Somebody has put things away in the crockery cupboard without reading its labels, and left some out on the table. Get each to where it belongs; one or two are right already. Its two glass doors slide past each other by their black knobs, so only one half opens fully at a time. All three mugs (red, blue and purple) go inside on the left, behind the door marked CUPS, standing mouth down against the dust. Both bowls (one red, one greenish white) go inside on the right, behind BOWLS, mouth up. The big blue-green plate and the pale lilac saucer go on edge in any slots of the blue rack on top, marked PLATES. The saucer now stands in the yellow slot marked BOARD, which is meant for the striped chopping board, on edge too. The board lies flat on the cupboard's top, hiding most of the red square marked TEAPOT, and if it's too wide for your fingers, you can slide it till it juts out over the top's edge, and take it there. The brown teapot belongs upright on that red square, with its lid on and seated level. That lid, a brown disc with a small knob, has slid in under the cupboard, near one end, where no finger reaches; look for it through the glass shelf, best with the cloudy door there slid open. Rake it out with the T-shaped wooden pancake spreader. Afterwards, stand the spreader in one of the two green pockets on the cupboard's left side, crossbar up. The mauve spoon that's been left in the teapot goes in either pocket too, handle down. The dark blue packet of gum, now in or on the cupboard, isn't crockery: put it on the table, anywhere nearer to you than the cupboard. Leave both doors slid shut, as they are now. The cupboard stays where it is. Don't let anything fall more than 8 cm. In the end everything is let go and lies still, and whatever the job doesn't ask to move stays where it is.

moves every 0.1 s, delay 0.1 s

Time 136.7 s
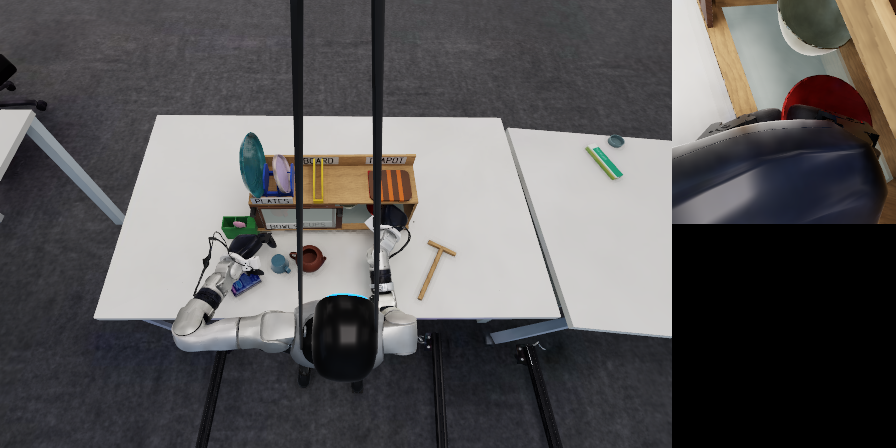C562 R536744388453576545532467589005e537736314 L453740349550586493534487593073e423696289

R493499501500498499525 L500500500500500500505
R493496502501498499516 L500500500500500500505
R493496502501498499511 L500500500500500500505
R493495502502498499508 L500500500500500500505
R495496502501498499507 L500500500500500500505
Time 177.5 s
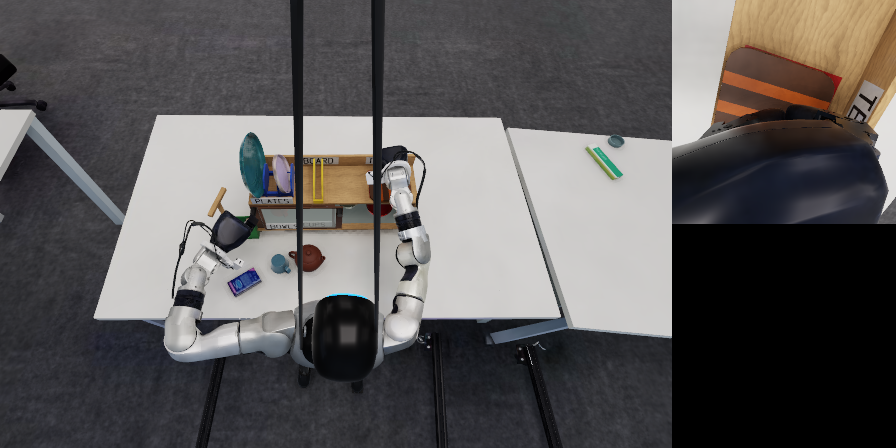C562 R540704400501600508469492595000e551692334 L437712358489585552577474558039e423688283

R508503507507505500500 L500500500500500500505
R502496504505502499500 L500500500500500500505
R499491503504500499500 L500500500500500500505
R499492502504500499500 L500500500500500500505
R498492502504499499500 L500500500500500500505
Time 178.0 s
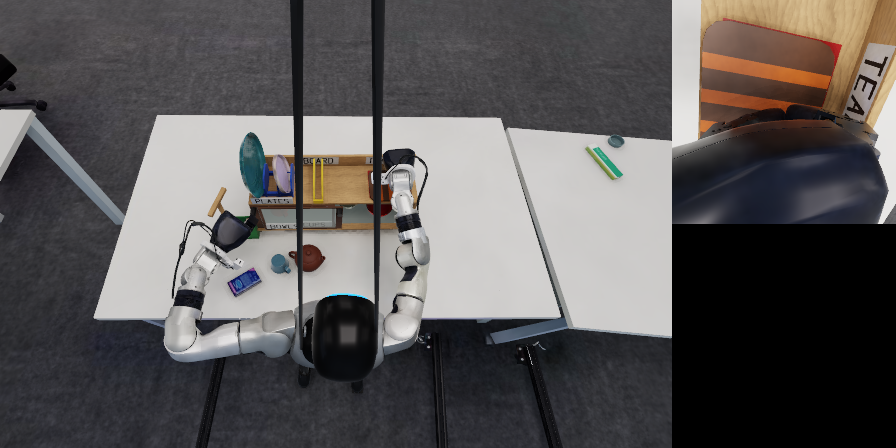C562 R544707402501599512477489597000e551694334 L437712358489585552577474558039e423688283

R498491502504499499500 L500500500500500500505
R500494502 L500500500500500500505
R500496501 L500500500500500500505
R501498501 L500500500500500500505
L500500500500500500505
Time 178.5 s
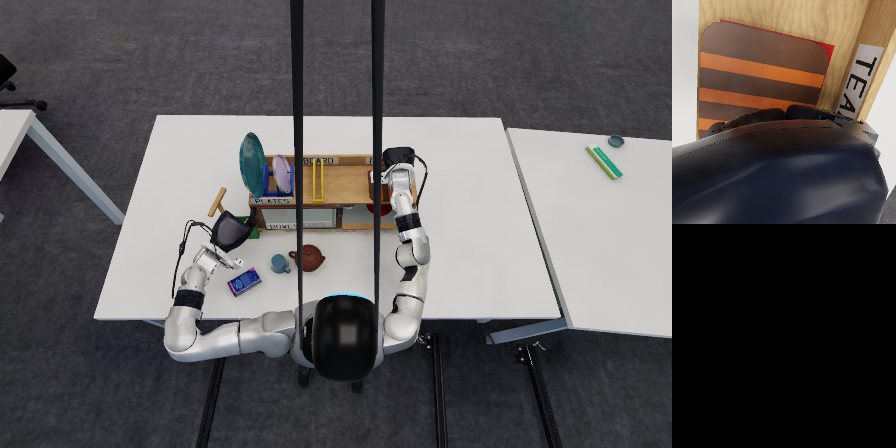C562 R544706403501599515477486596000e551694334 L437712358489585552577474558039e423688283

L500500500500500500505
L500500500500500500505
L500500500500500500505
R500509500 L500500500500500500505
R500517500 L500500500500500500505
R499520500 L500500500500500500505
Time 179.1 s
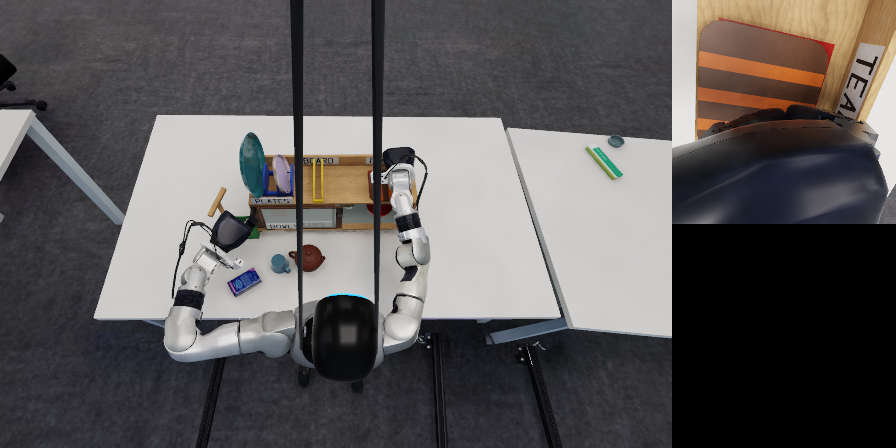C562 R544706403502599515477486596000e551694334 L437712358489585552577474558039e423688283

R500517500 L500500500500500500505
R500509500 L500500500500500500505
R500506500 L500500500500500500505
R501506499 L500500500500500500505
R501506499 L500500500500500500505
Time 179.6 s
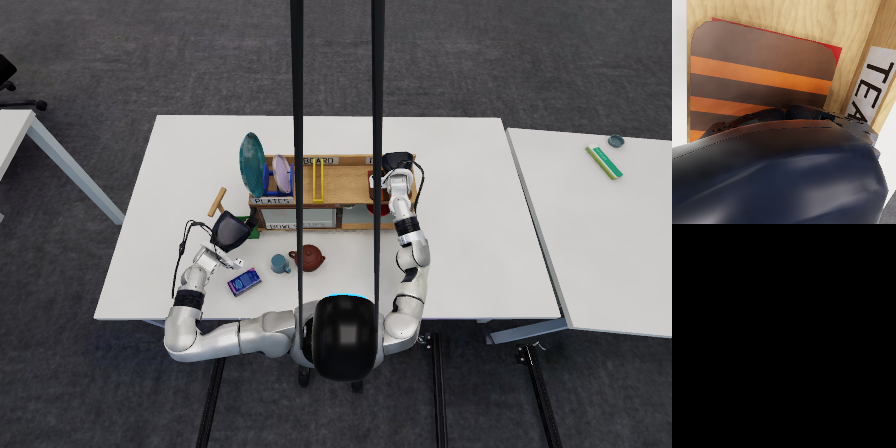C562 R544711403502599517476484596000e552698334 L437712358489585552577474558039e423688283

R500506499 L500500500500500500505
R501506499 L500500500500500500505
R500506499 L500500500500500500505
R500505499 L500500500500500500505
R501506493 L500500500500500500505
R501508487 L500500500500500500505
R500506480 L500500500500500500505
R501505477497500500500 L500500500500500500505
R500505475497500500500 L500500500500500500505
R499506475497500501500 L500500500500500500505
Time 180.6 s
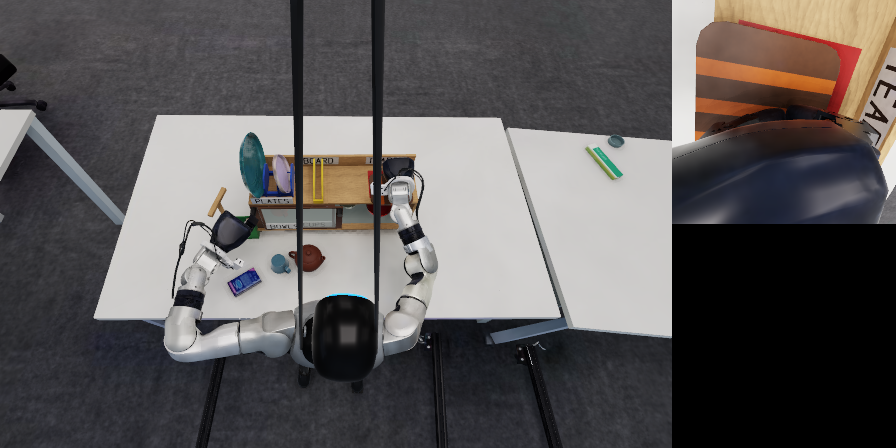C562 R545711397503598519476482595000e558702331 L437712358489585552577474558039e423688283

R499505477496500501500 L500500500500500500505
R499505479496500501500 L500500500500500500505
R499505486496500501500 L500500500500500500505
R499505492497500501500 L500500500500500500505
R500505496497500501500 L500500500500500500505
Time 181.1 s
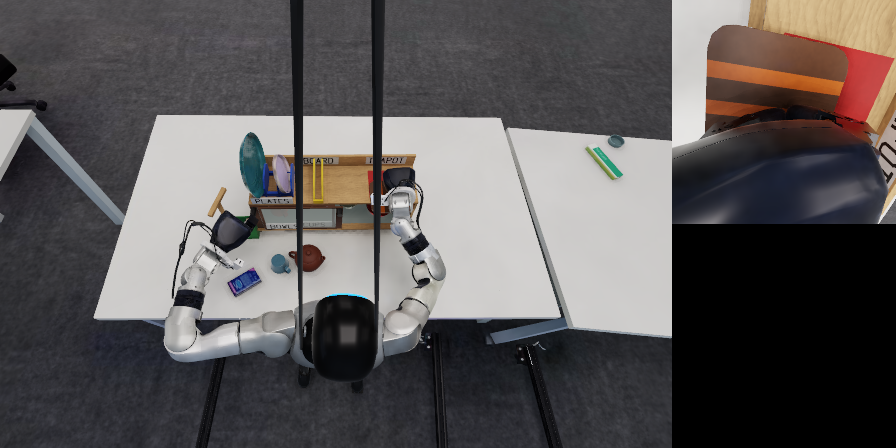C562 R544711390503598519476482595000e563705328 L437712358489585552577474558039e423688283

R500505497497500501500 L500500500500500500505
R500505497497500501500 L500500500500500500505
R501505497497500501500 L500500500500500500505
R500505497497500501500 L500500500500500500505
R500505498497500501500 L500500500500500500505
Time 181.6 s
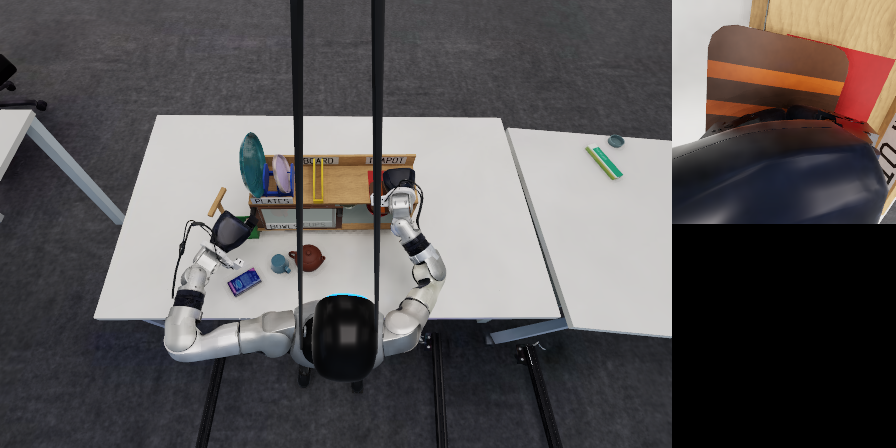C562 R544711390503598519476482595000e563705328 L437712358489585552577474558039e423688283

R501505498497501501500 L500500500500500500505
R501497498497501501500 L500500500500500500505
R501490498497500501500 L500500500500500500505
R500482499502498502514 L500500500500500500505
R500475500509495503510 L500500500500500500505
R500472498518492505515 L500500500500500500505
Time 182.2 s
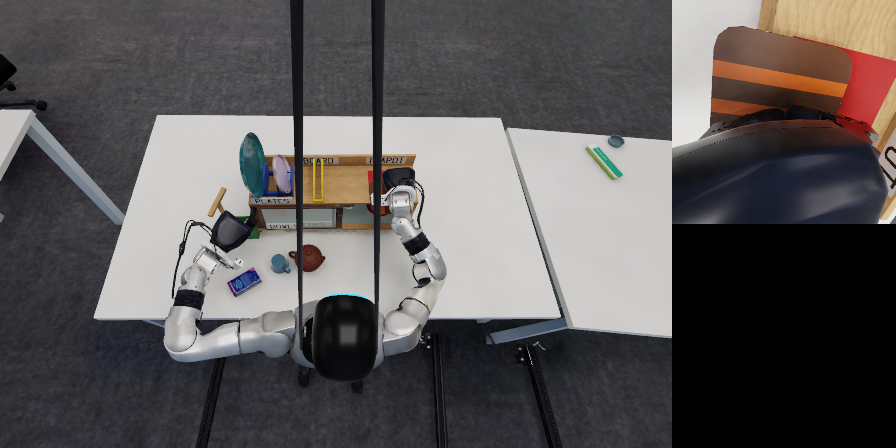C562 R544710389503599514475487596000e563704328 L437712358489585552577474558039e423688283

R498475495524489506514 L500500500500500500505
R497479491528489506520 L500500500500500500505
R496477489531489506517 L500500500500500500505
R497478487532490506523 L500500500500500500505
R499477485532492506519 L500500500500500500505
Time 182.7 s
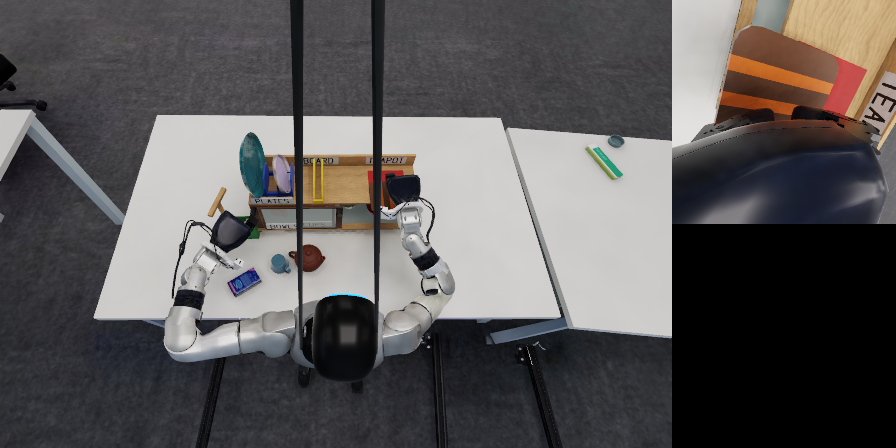C562 R544706386493591542464459584014e569710321 L437712358489585552577474558039e423688283

R501478484531493506514 L500500500500500500505
R502479483530495506510 L500500500500500500505
R503481482529496507508 L500500500500500500505
R503483481528497507507 L500500500500500500505
R503485481526498507506 L500500500500500500505
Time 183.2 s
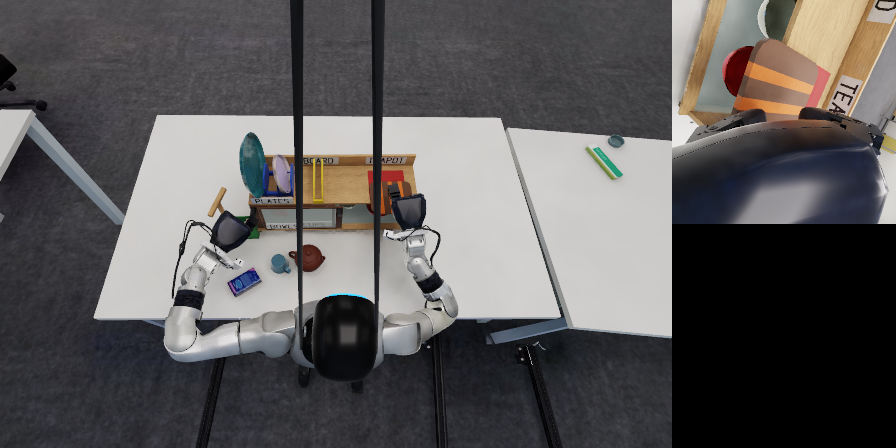C562 R544704378479564574462425555028e573721308 L437712358489585552577474558039e423688283

R503487481524498508505 L500500500500500500505
R504491482522499508505 L500500500500500500505
R504495482521500509500 L500500500500500500505
R504499483520501510500 L500500500500500500505
R504502484519501510500 L500500500500500500505
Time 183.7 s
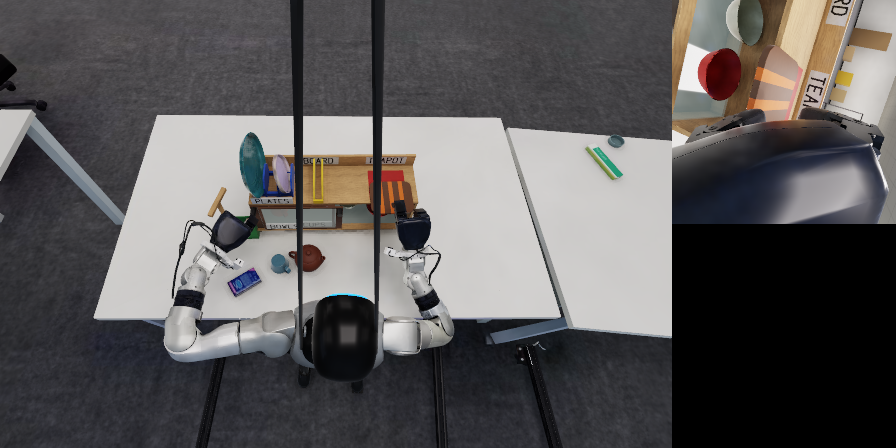C562 R545704370472537589473408529029e571730298 L437712358489585552577474558039e423688283

R506509488518502511500 L500500500500500500505
R507515492517504513500 L500500500500500500505
R506519497514505513500 L500500500500500500505
R503521500512505512500 L500500500500500500505
R500516507509504509500 L500500500500500500505
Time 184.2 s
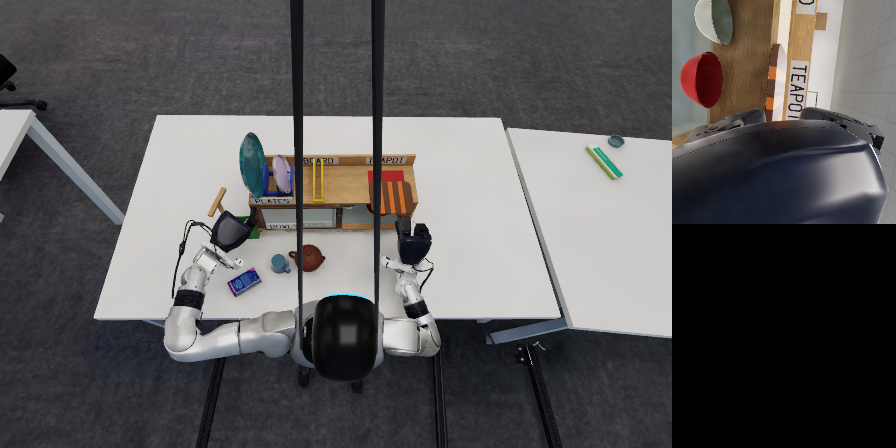C562 R547710367472509596492401507029e564736293 L437712358489585552577474558039e423688283

R498510512507503507500 L500500500500500500505
R498503508504502503500 L500500500500500500505
R499502503 L500500500500500500505
L500500500500500500505
L500500500500500500505
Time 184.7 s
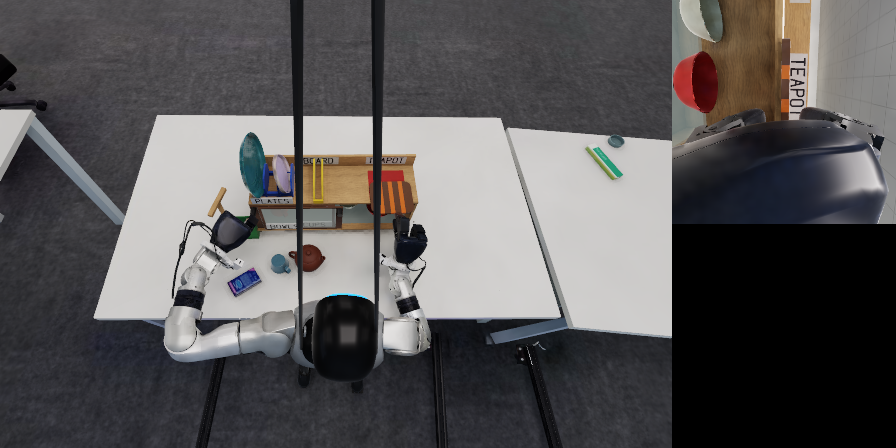C562 R547714370476501597499400500029e559739296 L437712358489585552577474558039e423688283

R499498499 L500500500500500500505
R499498499 L500500500500500500505
R499498499 L500500500500500500505
R499498499 L500500500500500500505
L500500500500500500505
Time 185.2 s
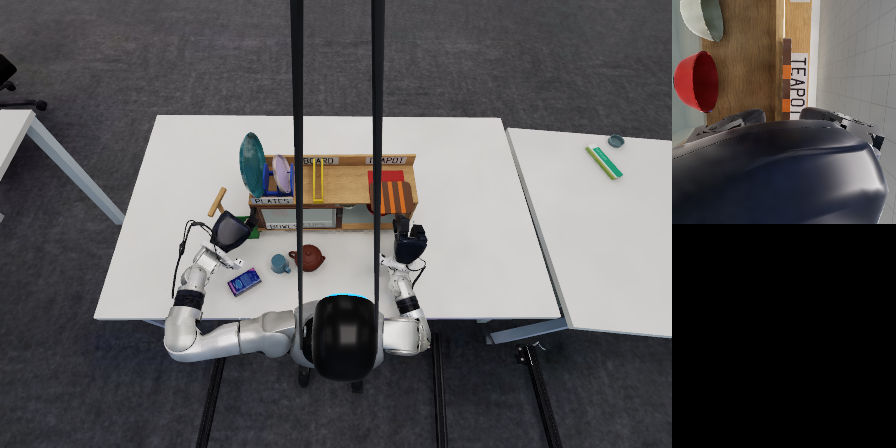C562 R547714370476500597499400500029e559739296 L437712358489585552577474558039e423688283

L500500500500500500505
L500500500500500500505
L500500500500500500505
R498500505 L500500500500500500505
R496500511500499500500 L500500500500500500505
R495501516 L500500500500500500505
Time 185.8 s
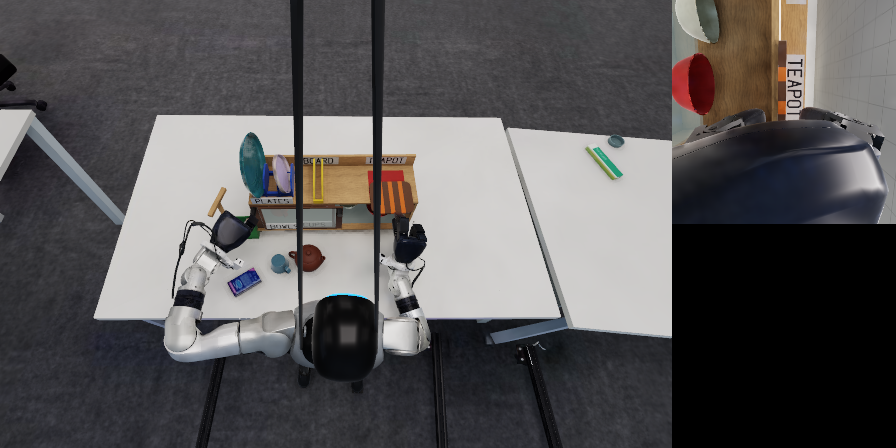C562 R546713371476499597499400498029e559738297 L437712358489585552577474558039e423688283

R496503517 L500500500500500500505
R496504515 L500500500500500500505
R497504514 L500500500500500500505
R498503509499500500468 L500500500500500500505
R500503504499499500468 L500500500500500500505
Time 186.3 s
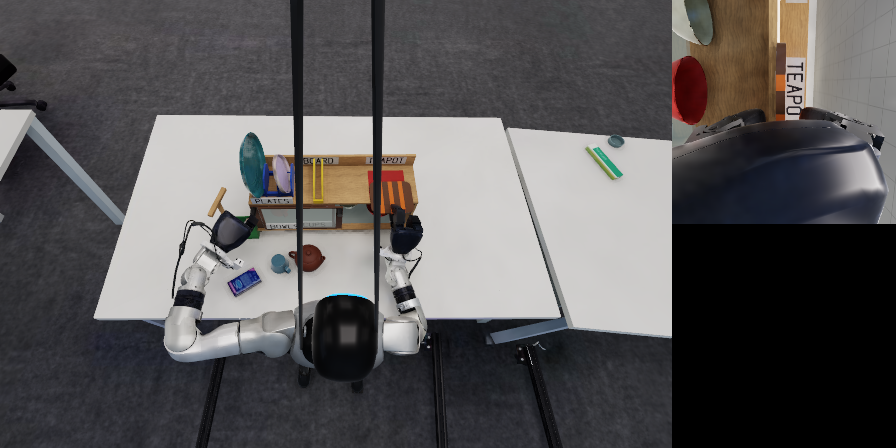C562 R544713377475499597499400499026e557737303 L437712358489585552577474558039e423688283

R500502501499499500480 L500500500500500500505
L500500500500500500505
L500500500500500500505
L500500500500500500505
L500500500500500500505
L500500500500500500505
L500500500500500500505
L500500500500500500505
R501496496 L500500500500500500505
R501491492 L500500500500500500505
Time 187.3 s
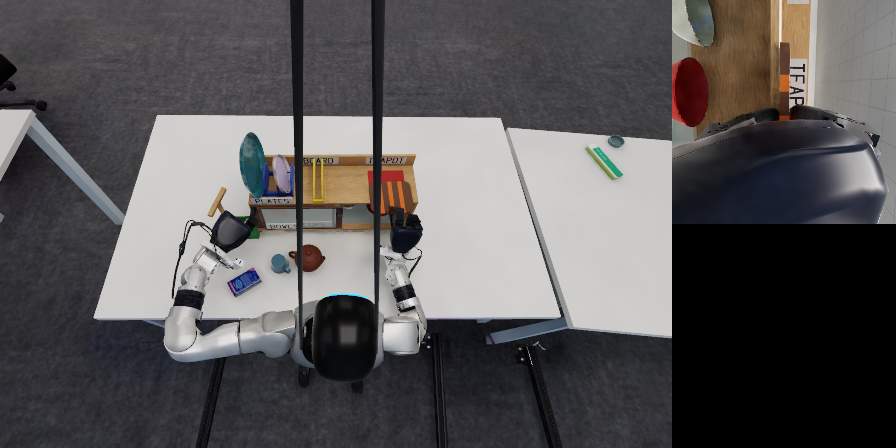C562 R544714378474500597499400499007e557737303 L437712358489585552577474558039e423688283

R501483492 L500500500500500500505
R501476493 L500500500500500500505
R501481496 L500500500500500500505
R501488497503501500497 L500500500500500500505
R501494498 L500500500500500500505
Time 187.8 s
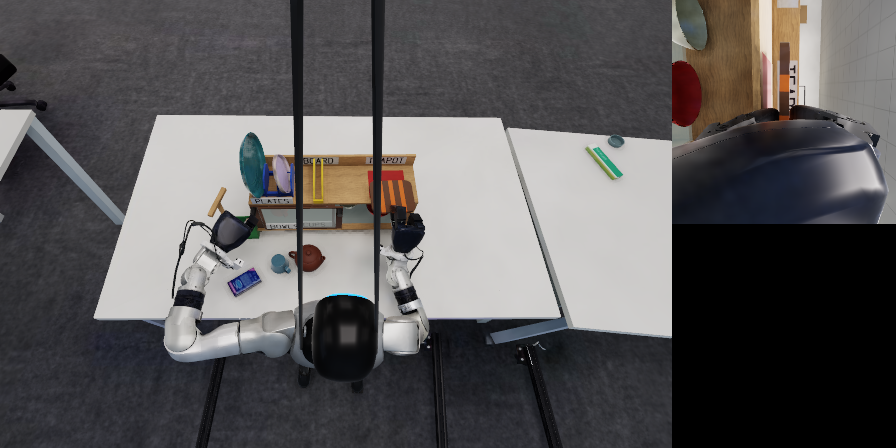C562 R544709376473502596500400502007e558737302 L437712358489585552577474558039e423688283

R501495498 L500500500500500500505
R501496498 L500500500500500500505
R501496498 L500500500500500500505
R501496499 L500500500500500500505
R501498499 L500500500500500500505
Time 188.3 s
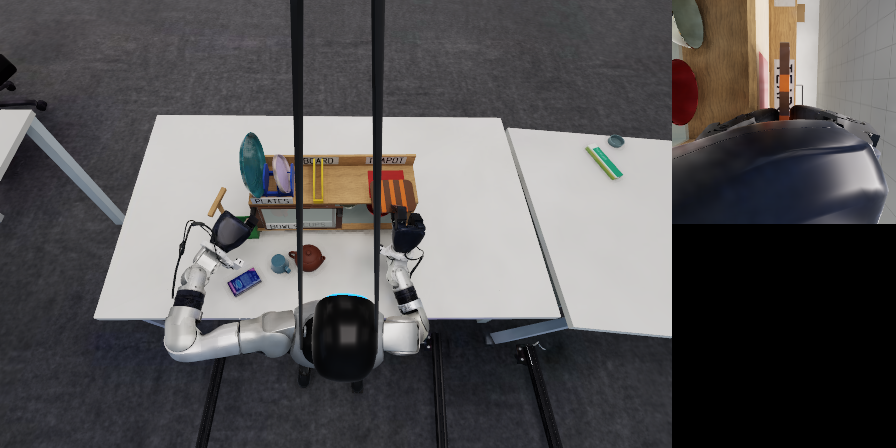C562 R544708375474501597500400500007e558737302 L437712358489585552577474558039e423688283

L500500500500500500505
L500500500500500500505
L500500500500500500505
L500500500500500500505
R491494503501497495497 L500500500500500500505
R482489506502495490497 L500500500500500500505
R465479512504490478497 L500500500500500500505
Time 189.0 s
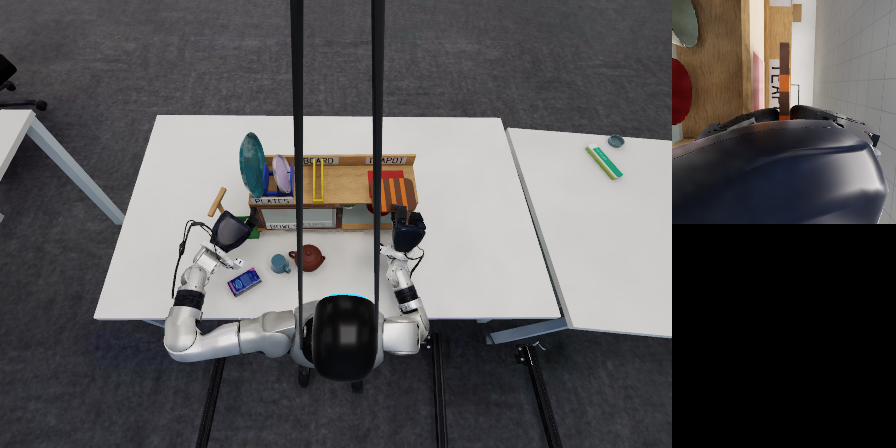C562 R544707375474499597499400498007e558737303 L437712358489585552577474558039e423688283

R455474516504488470497 L500500500500500500505
R445469517505488462497 L500500500500500500505
R441470516505490458497 L500500500500500500505
R443473515505495456497 L500500500500500500505
R448477515504499457497 L500500500500500500505
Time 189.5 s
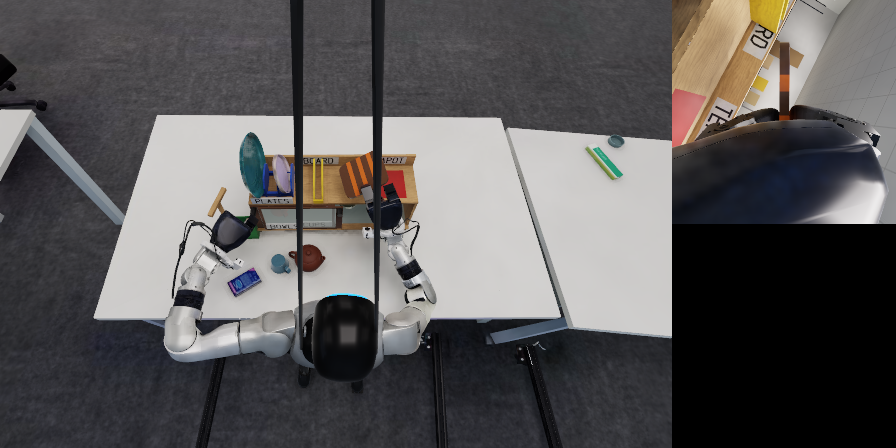C562 R521689382457506590450415482007e561723319 L437712358489585552577474558039e423688283

R454484514503504459497 L500500500500500500505
R460488514503507460497 L500500500500500500505
R464493513503510461497
R465495513504512462497
R471501511504514467497
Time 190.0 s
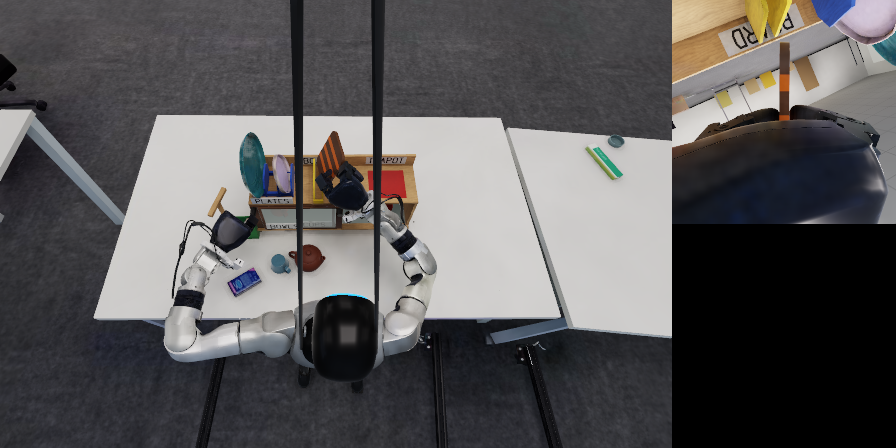C562 R499679386471523593409464480007e556703331 L437712358489585552577474558039e423688283

R476504510505515471497
R488511509504513479497
R495514508504510485497
R502509507502507493497
R503500505501504498497
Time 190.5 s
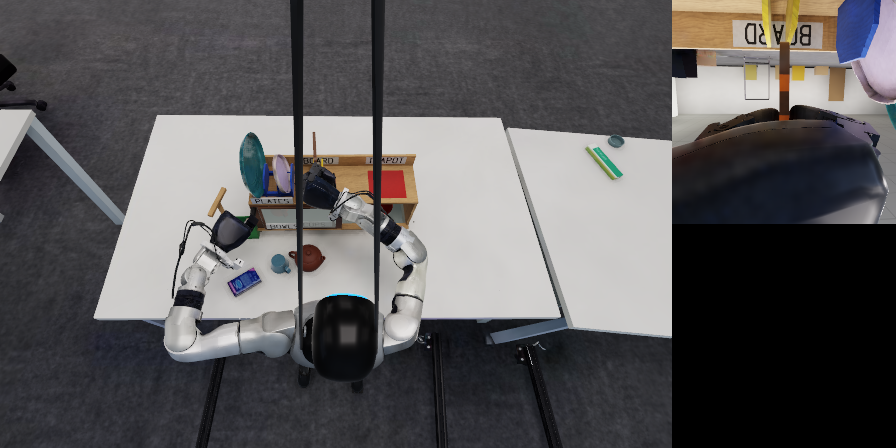C562 R489683388493524597400501492007e549694335 L437712358489585552577474558039e423688283

R504496504
R504494504
R504494504
R504494504
R503494503
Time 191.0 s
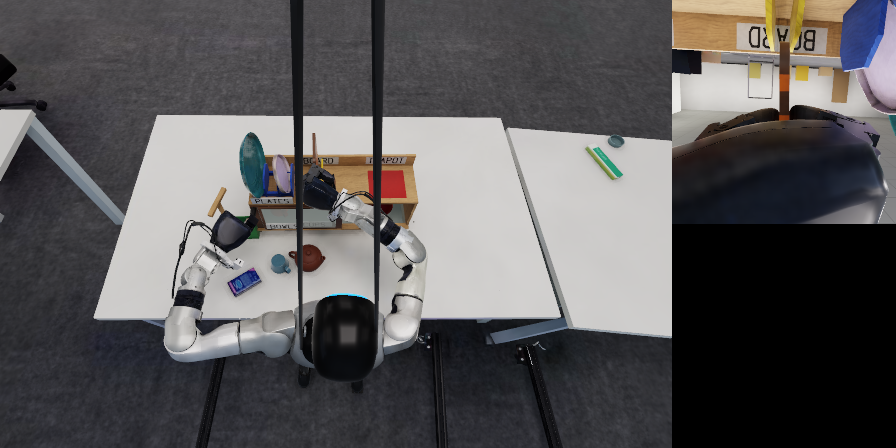C562 R490685388496523597400505494007e548694335 L437712358489585552577474558039e423688283

R502495501
R501496501
R500498500
hold
hold
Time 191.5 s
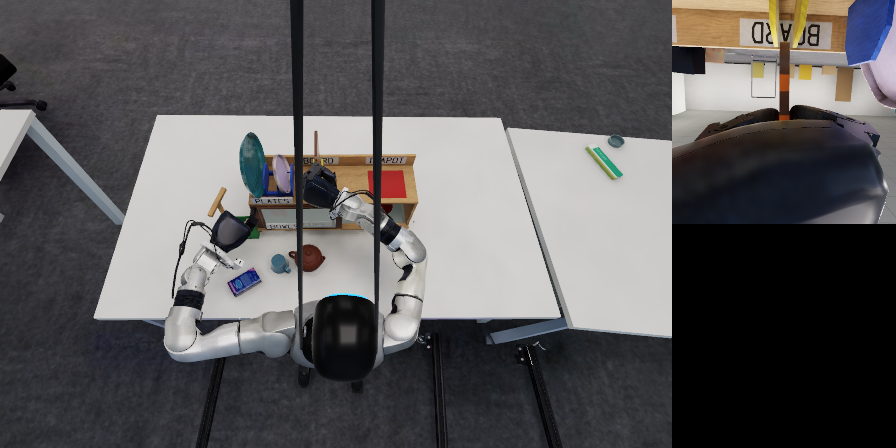C562 R490683389497523597400504496007e548694335 L437712358489585552577474558039e423688283

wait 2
R500511500502501501497
R500523500503501503497
R500531500503501502497
R499532499
R498526499
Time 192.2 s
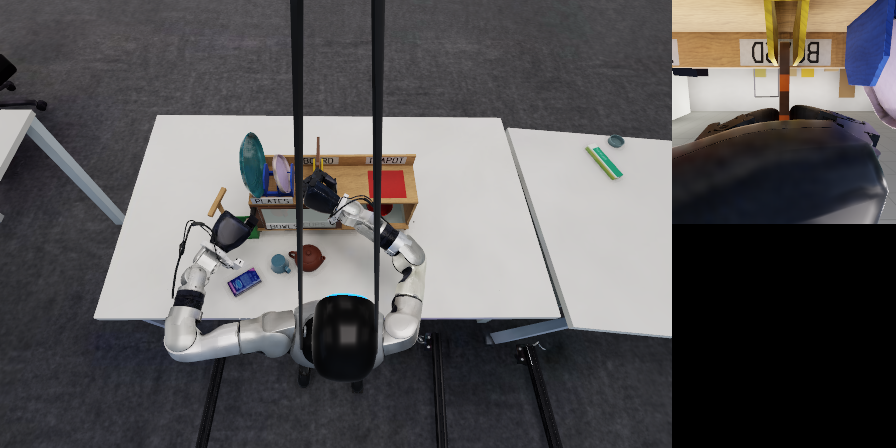C562 R491691389498521598400500498007e549699334 L437712358489585552577474558039e423688283

R498522499
R498513499e502499500
R499507499e502496500
R500505499
R501505500
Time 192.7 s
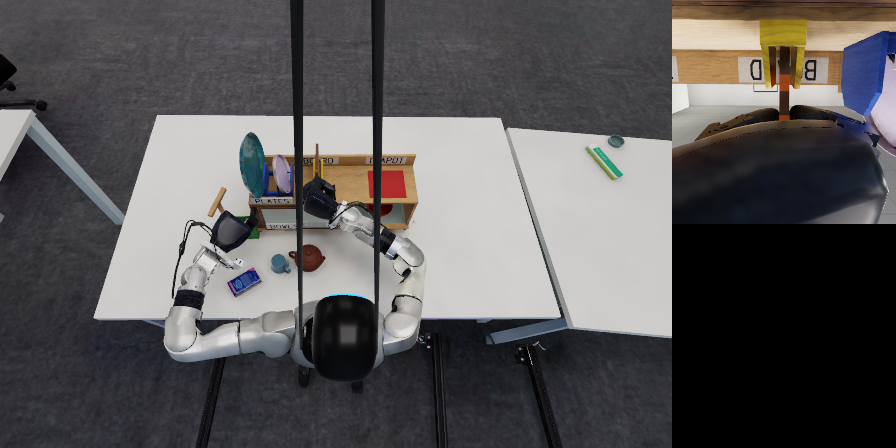C562 R490696389497519598400501497007e549702334 L437712358489585552577474558039e423688283

R501504500
R501504500
R500503500
R500502500
hold
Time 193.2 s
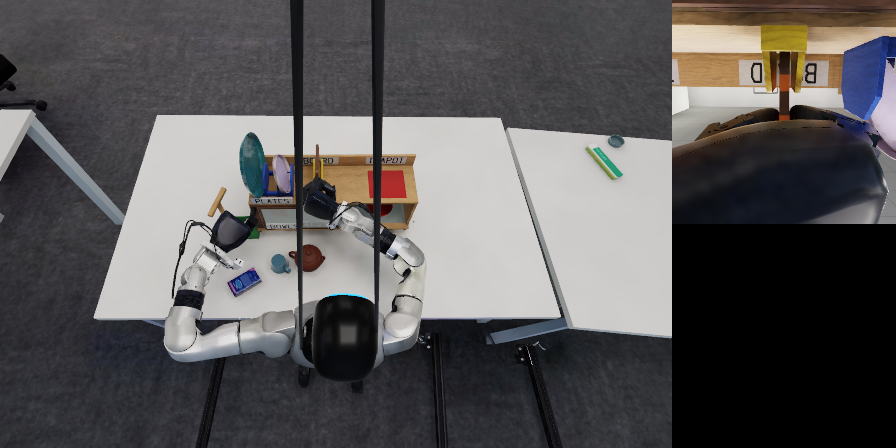C562 R490697389497519598400501497007e549702334 L437712358489585552577474558039e423688283

hold
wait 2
R500500500500500500533
R500500500500500500533
R500500500500500500523
R500500500500500500516
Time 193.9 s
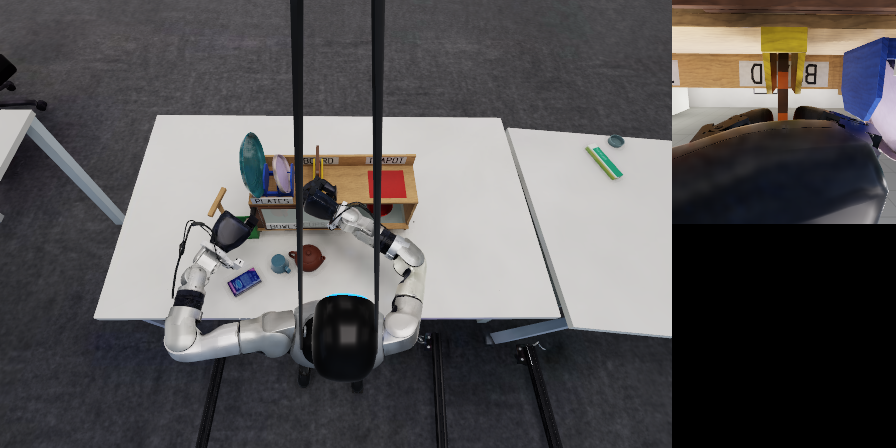C562 R490697389497520598400501497020e549702334 L437712358489585552577474558039e423688283

R500500500500500500511
R500500500500500500508
R500500500500500500506
R500500500500500500506
R500500500500500500505
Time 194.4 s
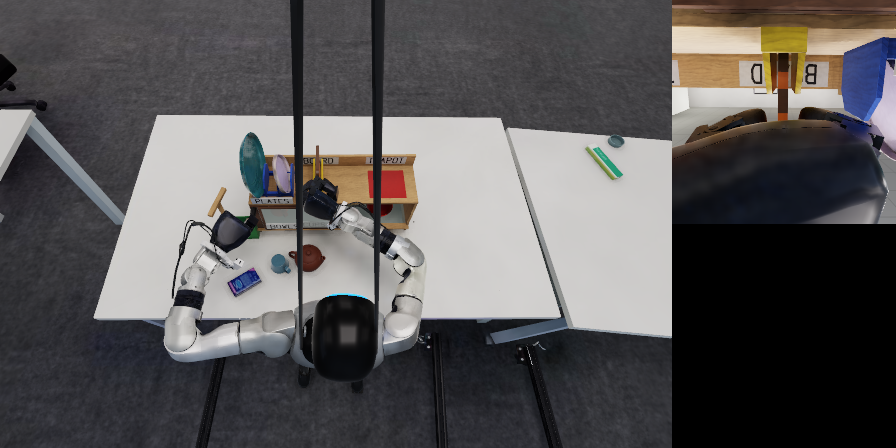C562 R490697389497520598400501497028e550702334 L437712358489585552577474558039e423688283

R500500500500500500505
R501498494500500499505
R501496487500500499505
R499492479
R497489474
R501492474499499500506
R505496475499498501506
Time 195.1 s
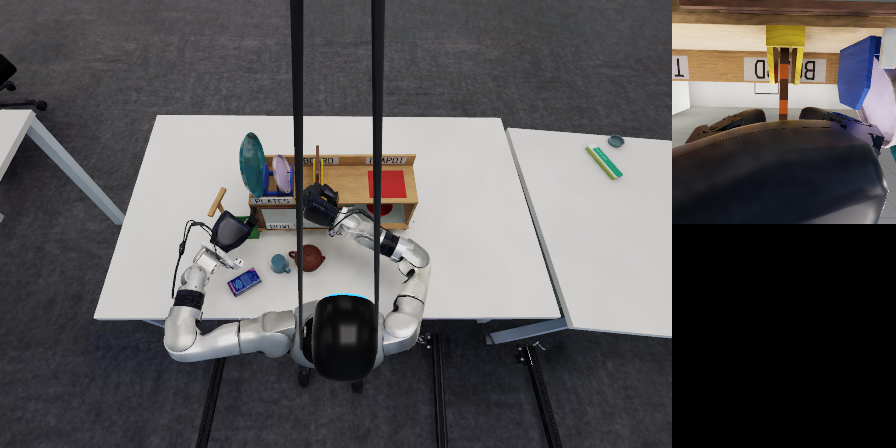C562 R490695382498520598400502497029e553702333 L437712358489585552577474558040e423688283

R514510473496497501507
R522523470493497501506e530507485
R529534471491497500507e535510479
R531542474490497499507
R524541484491497498508
